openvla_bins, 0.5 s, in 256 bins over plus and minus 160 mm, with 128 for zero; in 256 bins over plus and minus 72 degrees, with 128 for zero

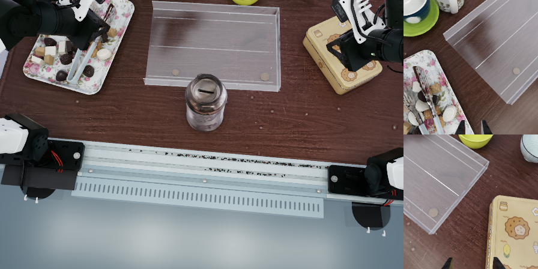R 292 -196 721, -33 -28 90, 83 -55 13, 35. L -217 -238 734, 44 -19 88, 71 68 -20, 15. Camera 817, 2 -30 -95

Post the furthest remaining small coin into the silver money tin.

128 128 128 128 128 128 95 128 128 128 128 128 128 43
